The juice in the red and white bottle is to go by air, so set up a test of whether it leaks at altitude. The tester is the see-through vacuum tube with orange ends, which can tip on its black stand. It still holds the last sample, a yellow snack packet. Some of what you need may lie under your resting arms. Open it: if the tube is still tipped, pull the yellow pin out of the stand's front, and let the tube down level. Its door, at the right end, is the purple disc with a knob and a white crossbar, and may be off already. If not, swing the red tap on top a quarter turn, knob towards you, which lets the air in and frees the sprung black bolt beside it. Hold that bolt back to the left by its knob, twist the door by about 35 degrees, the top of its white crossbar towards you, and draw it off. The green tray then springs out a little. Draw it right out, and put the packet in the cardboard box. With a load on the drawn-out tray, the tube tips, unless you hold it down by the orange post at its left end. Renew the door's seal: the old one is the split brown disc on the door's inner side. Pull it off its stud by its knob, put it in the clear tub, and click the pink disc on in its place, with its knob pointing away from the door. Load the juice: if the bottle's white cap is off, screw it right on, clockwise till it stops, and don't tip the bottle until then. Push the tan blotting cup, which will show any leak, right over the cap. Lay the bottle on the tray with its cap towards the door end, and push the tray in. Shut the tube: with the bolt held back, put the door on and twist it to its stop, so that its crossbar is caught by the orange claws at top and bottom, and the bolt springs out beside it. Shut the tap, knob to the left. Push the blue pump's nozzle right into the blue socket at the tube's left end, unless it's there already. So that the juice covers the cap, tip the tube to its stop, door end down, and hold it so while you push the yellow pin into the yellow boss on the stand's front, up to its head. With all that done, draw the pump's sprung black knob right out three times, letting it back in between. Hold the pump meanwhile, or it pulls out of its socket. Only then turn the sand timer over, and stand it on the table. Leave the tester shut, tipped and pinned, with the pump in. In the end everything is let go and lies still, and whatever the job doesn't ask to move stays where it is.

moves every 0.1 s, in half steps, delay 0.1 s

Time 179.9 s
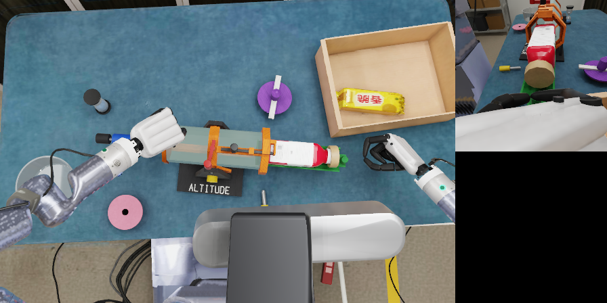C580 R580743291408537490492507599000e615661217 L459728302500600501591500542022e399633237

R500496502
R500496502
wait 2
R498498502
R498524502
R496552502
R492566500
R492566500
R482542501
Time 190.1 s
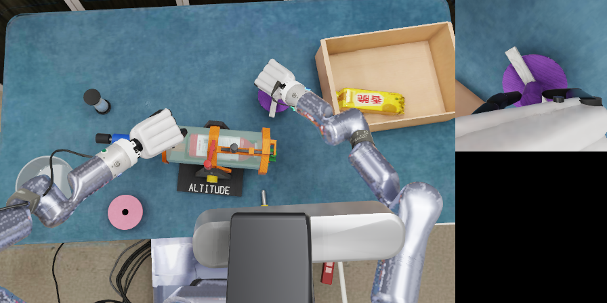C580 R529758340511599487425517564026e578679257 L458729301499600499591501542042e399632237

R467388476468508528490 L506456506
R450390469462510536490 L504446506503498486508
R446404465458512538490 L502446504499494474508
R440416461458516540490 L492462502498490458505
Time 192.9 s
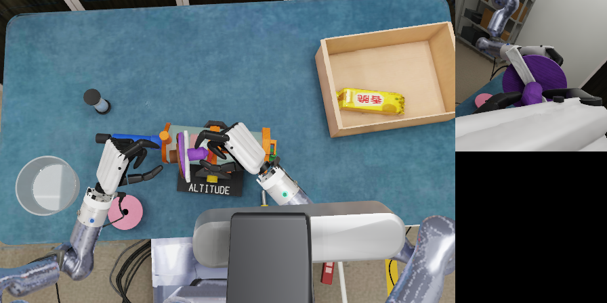C580 R481705287403508479477451584025e595693239 L458707285600500506496430571046e386685220

R502500504 L498494502
R502500504 L498496502
R502500502
hold
hold
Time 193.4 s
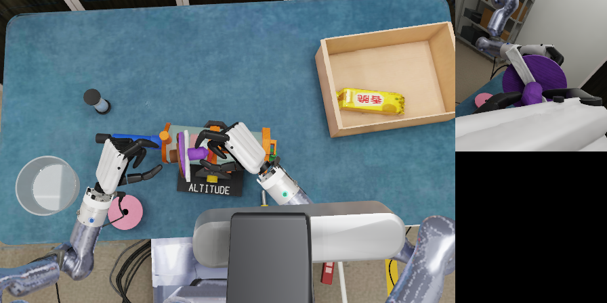C580 R481705287403508479477451584025e595693239 L458706285600500506495430571046e387685220

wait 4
L522500499500494496500
L546500496498486492500
L552500497497492490500
L546500502496498496500
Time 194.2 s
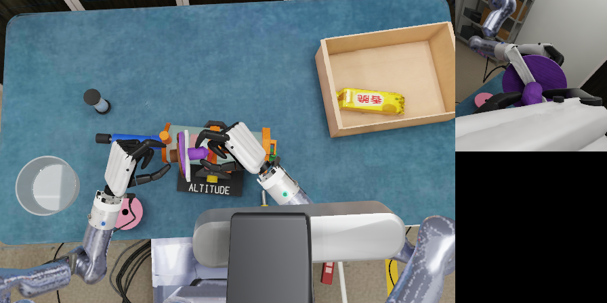C580 R481705287403508479478451584025e595693239 L465706285599496512489430570046e389689220

L526500503500500500464
L510500499500502498464
L502502500500500500486
L502500500500500500490
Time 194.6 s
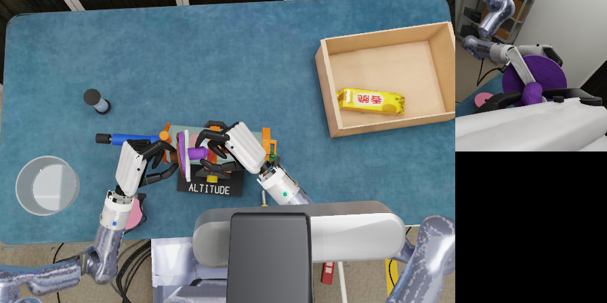C580 R481705287403509479478451584025e595693239 L468706286599496512489430571026e390692221

L500500500500500500490
L500502500500500500490
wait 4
L486502499
L470502496
L458502496
L460502496
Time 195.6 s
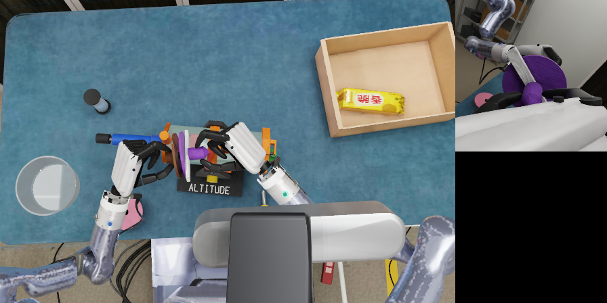C580 R482705287403509479478451584025e595693239 L463706285599496512488430571026e389690219

L464502494
L464504494
L478502497
L494502498
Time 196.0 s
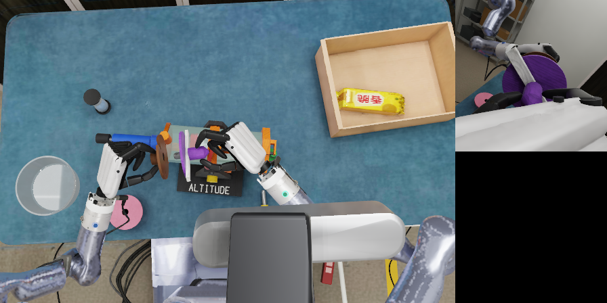C580 R482705287403508479478451584025e595693239 L457706285599496513488430570026e387688218

hold
hold
L482502495
L462502492498500502490
R485506485509492488490 L428520492495496520490
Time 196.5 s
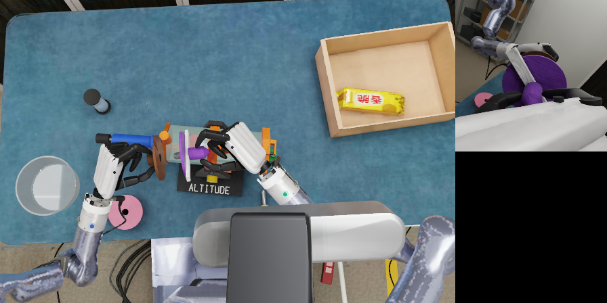C580 R482705287403509479478451584025e595692239 L455706284599496512488430571026e386686217

R470512468517484479490 L406536491494496534490
R451516449524470471490 L392556490492494548490
R441522441528462467490 L392568488489492558490
R439532445532458466490 L398572489487492561490
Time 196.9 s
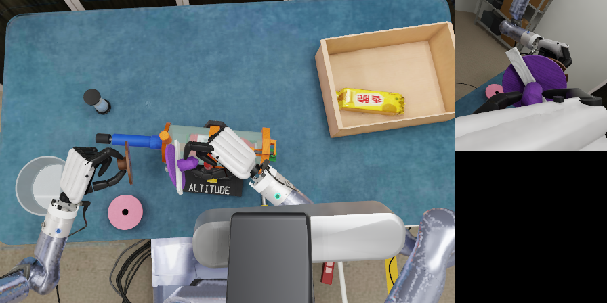C580 R475707281409527468458445573025e593687244 L436715283596522515504433574026e381675213

R439538447532456466490 L406570489485492561490
R438548453536456464490 L408568489485492561490
R436552459538456466490 L408566489483492561490
R434560466540460466490 L406562489483494561490
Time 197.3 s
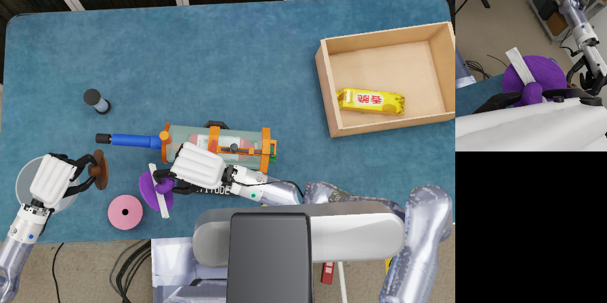C580 R460717269436559452424447537025e581676256 L414731280571568516529450582026e378661210

R433566470542462464490 L404558489483494559490
R429570470542468462490 L398560489483494559490
R425572474544472462490 L393562486483494559490
R427568474540478464490 L389566486485496559490
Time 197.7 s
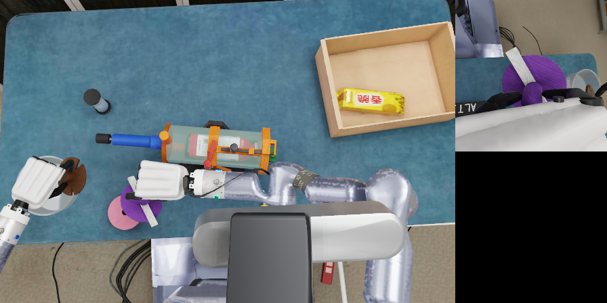C580 R446731264466586463407464503025e562671263 L393744278533594509543476587026e379653211

R429562478540482466490 L389568484485496557490
R449544479525490473490 L419582488488496541490
R469526484513494483490 L450594491491496528490
R470528490513498485490e463546484 L482590493493498512490
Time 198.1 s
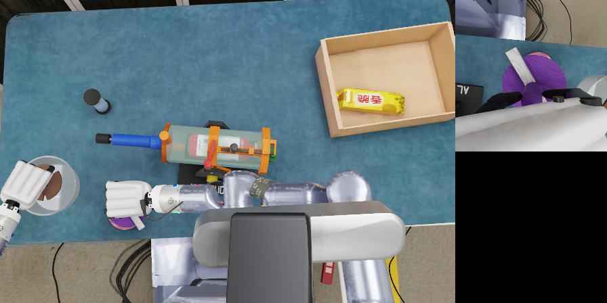C580 R436741261486597480402484489025e547677262 L374760276500600502546499589026e379658212

R462534490519496481490e447552479 L498578498
R457548482523496473490 L502562500
R451560483528494469490 L504550496
R467558484519494477490e417492474 L502538498
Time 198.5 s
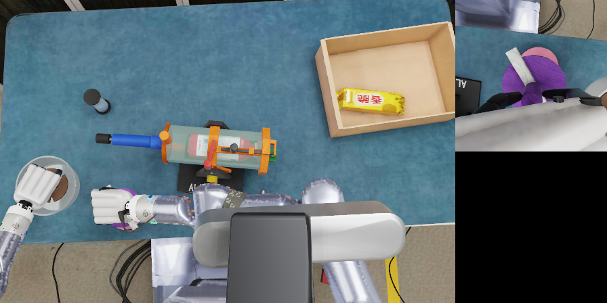C580 R428749260501600494401500486025e537683259 L374772276500600500545500589026e380669213

R486552491511496489490e451490481 L504532498
R498542500506498494490 L504518498
R498534496 L502508496
R498518498
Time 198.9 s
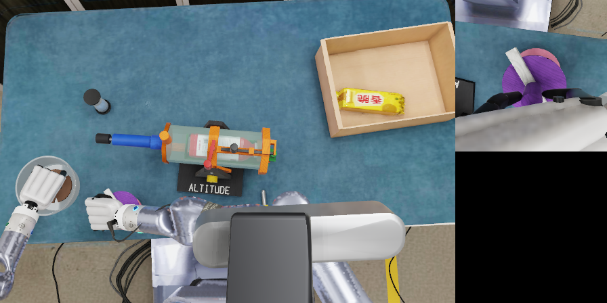C580 R425758259509600500402509485025e526682255 L374777276500600500545500589026e381675213

R500508496
hold
hold
hold
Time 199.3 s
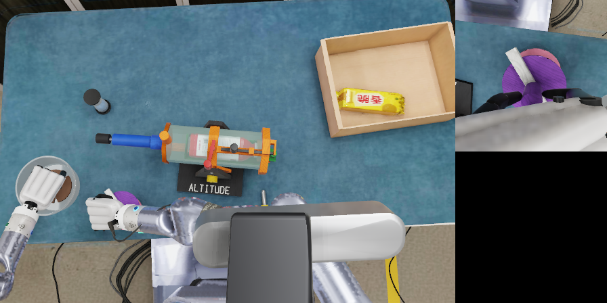C580 R425760258510600501402510484025e526683254 L374777276500600500545500589026e381675213

hold
hold
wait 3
R500504498502500498490
R502508496504500496490
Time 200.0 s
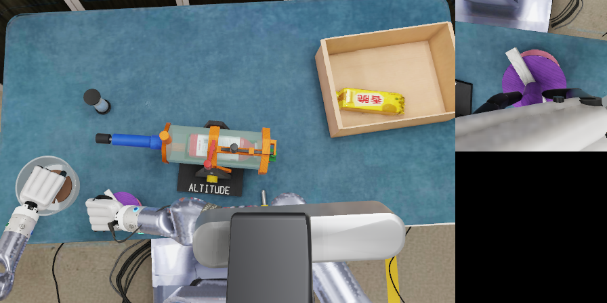C580 R425760258510599501402510484025e526684254 L374777276500600500545500589026e381675213

R502512496
R500512498
R500512502
R502514502e492492500
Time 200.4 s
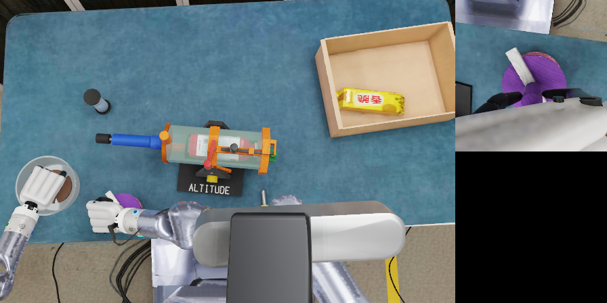C580 R425762257511599502402511484025e525685253 L374777276500600500545500589026e381675213

R502516502e490490499
R500512506
R500506504
hold
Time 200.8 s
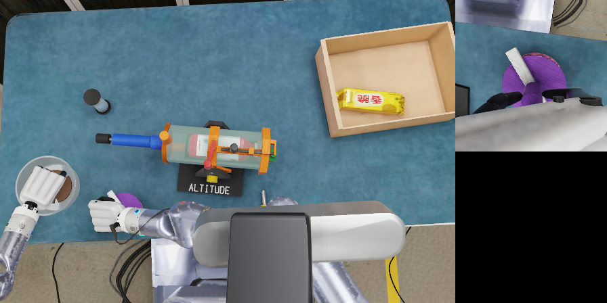C580 R426764258511599502402511484025e524684253 L374777276500600500545500589026e381675213

hold
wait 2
R500506502
R500512502
R500516500
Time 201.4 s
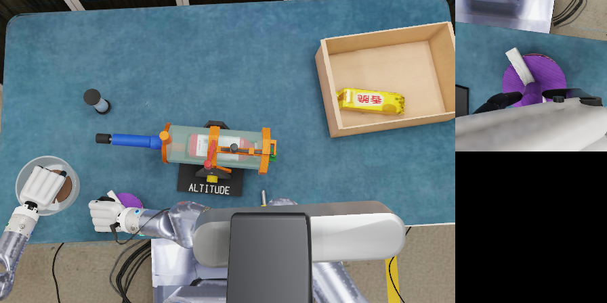C580 R425765258511599502402511485025e524685252 L374777276500600500545500589026e381675213

R502518500
R502514500
R506512502502500498490
R508510502e494492500
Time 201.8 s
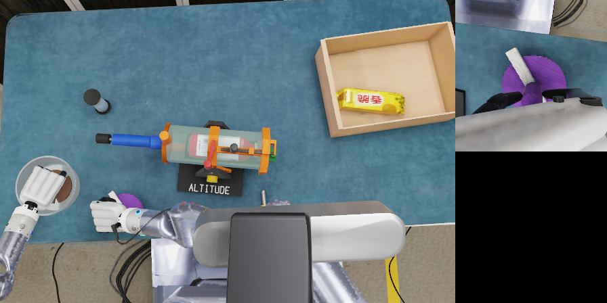C580 R426768257511599503402512484025e523686252 L374777276500600500545500589026e381675213

R506510502500500496490e492488502
R508512502504496494490
R512516503
R512516503
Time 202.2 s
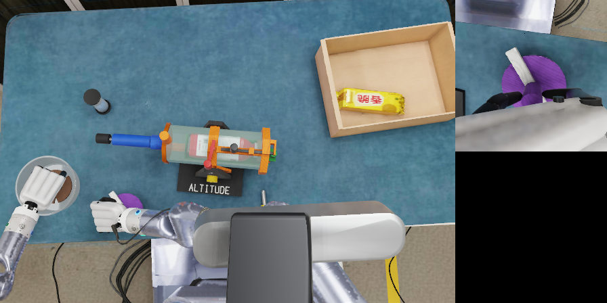C580 R425768258511599503402512484025e522685252 L374777276500600500545500589026e381675213

R514514503e496496500
R514514503
R512514503504500494490
R512514503502502494490
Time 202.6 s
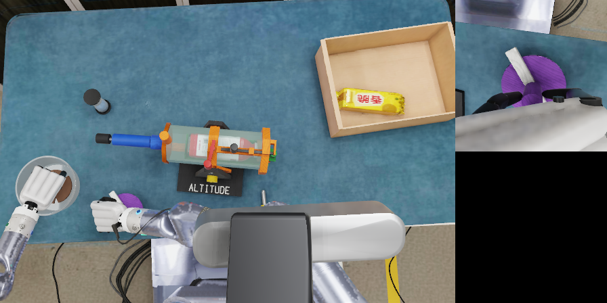C580 R425768258511599503402511484025e522684252 L374777276500600500545500589026e381675213

R514514503
R514514503
R514514503
R514514503
R514514503
R514514503
R514514503
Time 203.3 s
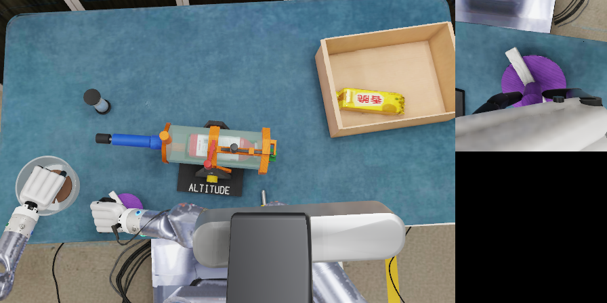C580 R425768257511599503402512484025e522685252 L374777276500600500545500589026e381675213

R514514503
R506504502500502498490 L500500500500500500530
R500496502500500500490 L500498500500500500530
R500478502 L500500500500500500517
R500462502 L500500500500500500505
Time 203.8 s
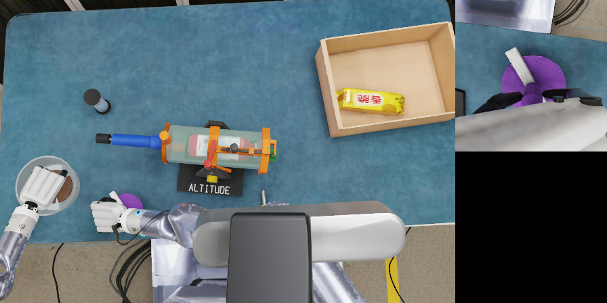C580 R426768257512599503402512484025e523684252 L374777276500600500545500589044e380674213

R508448502498502504490 L498482500
R516442505496506506490 L500464500
R548460510489510511490e579510530 L496446502
R573480512485514517490e615540526 L496436504
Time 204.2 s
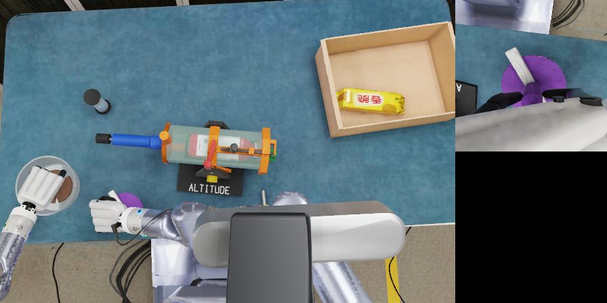C580 R429758257508600499401508486025e530682256 L375773275500600500545500589045e380670212

R595496513485516517490 L500428506500500502494
R600496507485516519490 L506426506500502500494
R604494501481518521490 L546426508498510498500
R608498496479518521490 L580430510496518496500
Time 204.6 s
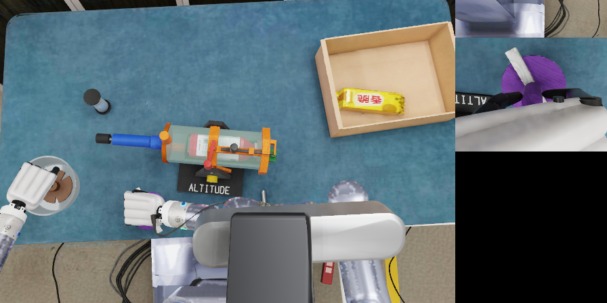C580 R447757259494599487400494498025e557693255 L377759276501600499546500589045e379656213

R617498490477520523490 L605436514494520494500
R625496484477522525490 L608442512492522496500
R629496481475524527490 L614444512492522494500
R631494479470524529490 L612444512494524494500
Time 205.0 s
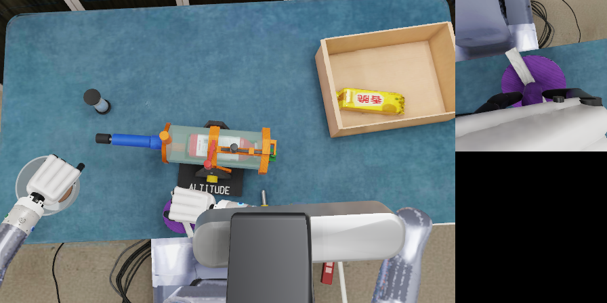C580 R472756257475593474404478515025e586699240 L399746277506600494559501581044e383641216

R627490479470526529490 L614446510492524494500
R623490480471528527490e578474380 L614444512492524494500
R619490484468530528490e558476385 L613442514494526494500
R623490492473530527490 L613442514496526496500
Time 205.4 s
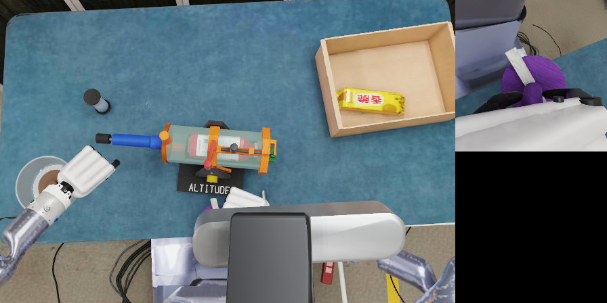C580 R497754253450577461415465540025e606695218 L423735279510599487571502570044e389630219

R620486500466534530490 L613444516496522496500
R620484510466536532490 L615446520496520496500
R615484528466538532490 L615452526496520498500
R608486542466538532490e500500464 L619454528498518498500
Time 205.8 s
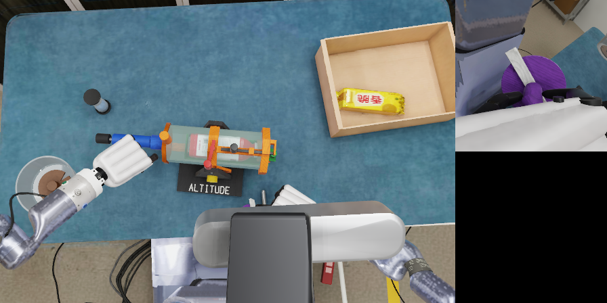C580 R521751254425553460437462568025e611690203 L446724283512598482581501558044e396623223

R599488567466540530490e495512482 L621462530498516498500
R592490587468540528490 L625468529496514496500
R577492602470538529490 L624476533498512498500
R566496612473536527490 L626484535498510498500
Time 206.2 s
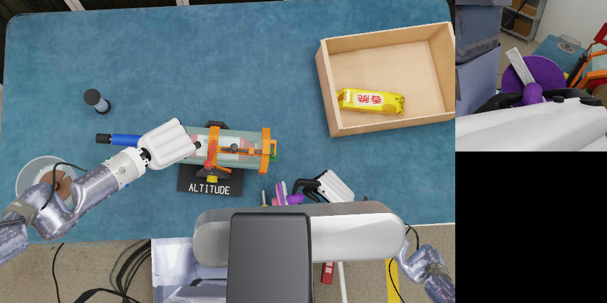C580 R541749268407525474468472590025e611691201 L471717290511597480587500549044e404622232

R545498606479530523490 L621496528496508498500
R531502600483526519490 L609506524496508500500
R500502574485520515490 L581526512496506500500
R481500555489516511490 L560542503
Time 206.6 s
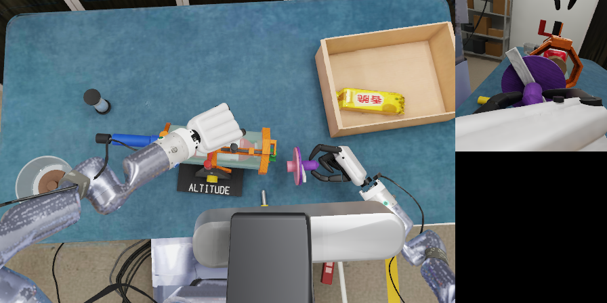C580 R550749291400505494494485599025e608695207 L496717297511597478590499543044e420624245

R467498526494506506490 L528550493
R465496512 L515544489
R480496505e493514488 L505536490
R494496502e495512488 L507528490
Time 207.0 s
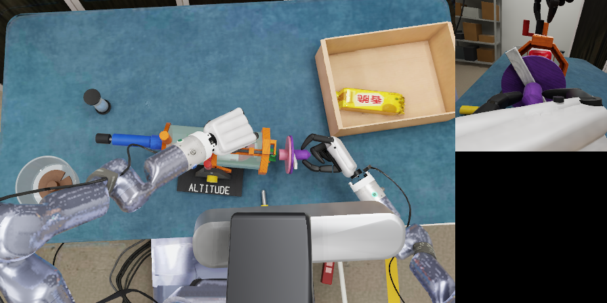C580 R544749294400503496496488599025e607697208 L499726296511597477590500543044e427627251

L504514494
L502506496
L500500498500502500465
L500500498500502500465
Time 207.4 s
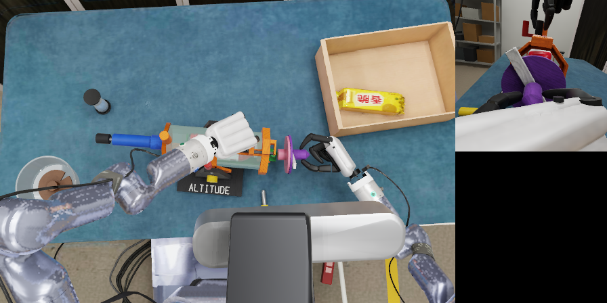C580 R544749294400503497496488599025e606698207 L500728295511597477590500543031e429629252

L500500500500500500493
L502498500500500500494
L500498500500500500494
L500498500500500500494
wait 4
R490496501504508502490 L494498502
R480494501508516504490 L488498501
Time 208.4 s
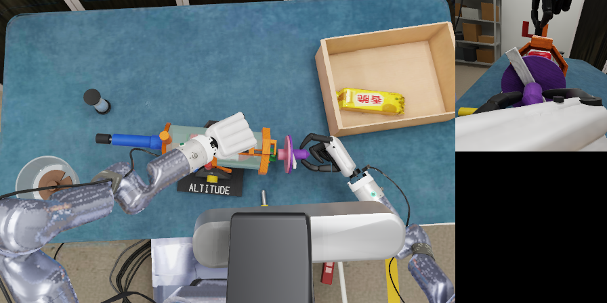C580 R543749294400503498497487599025e606699206 L499729295511597477590500543017e428629252

R468496500504512506490 L486500503
R464498504500504504490 L486500503
R460498504 L490500501
R460500504 L494498502
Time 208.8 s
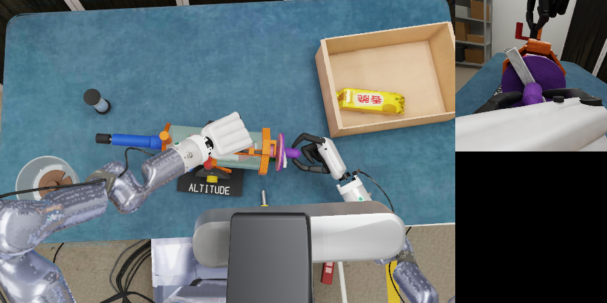C580 R536748295400501504504484599025e602704201 L497729295511597477590500543017e425630251

R464500502
R472500501
R486500499
R494500500
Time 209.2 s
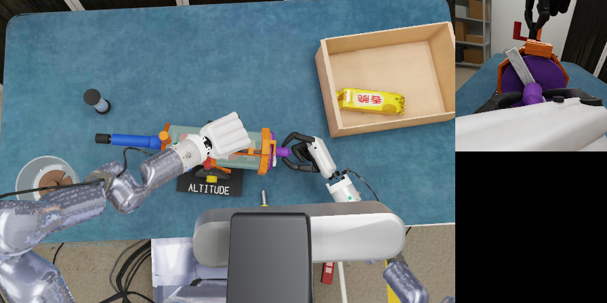C580 R531748295400501504504484599025e600707200 L496729295511597477590500543017e425629251

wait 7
R496502496
R494502494 L498500502
R492502496
R492502498
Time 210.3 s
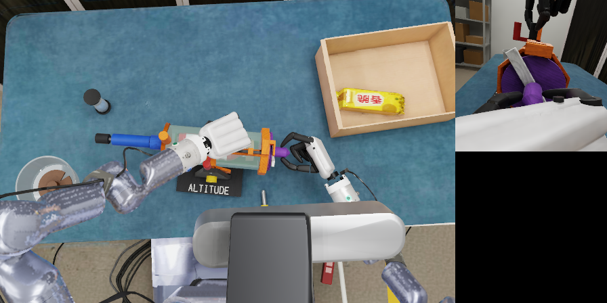C580 R531748295400500504504484599025e600707200 L496729295511597477590500543017e425630251

R492502498
R492502498
R492502498
R492500500
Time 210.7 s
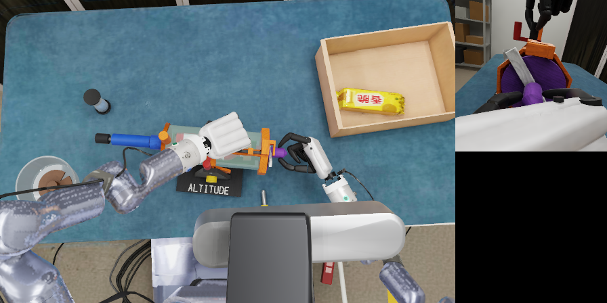C580 R529748295400500504504485599025e599708199 L496729295511597477590500543017e425630251

R496500500492500502490
R498500500484500501490
R502500498474500501490
R502500498468500502490
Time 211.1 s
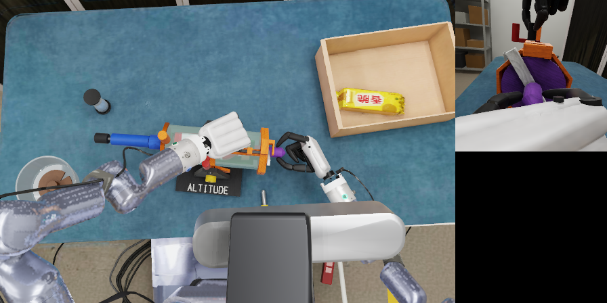C580 R528748295400500504504493600025e600707199 L496729295511597477590500543017e425630251

R502500500466500502490
R502500502464500502490
R502500502462500502490
R502500500462500502490
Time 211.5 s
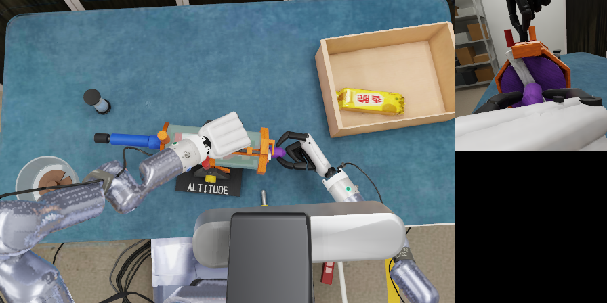C580 R528748295400498505504522598025e605701201 L496729295511597477590500543017e425630251

R500500500464498502490
R500500500466498502490e525456551
R500500500472498501490
R500502500478498499490
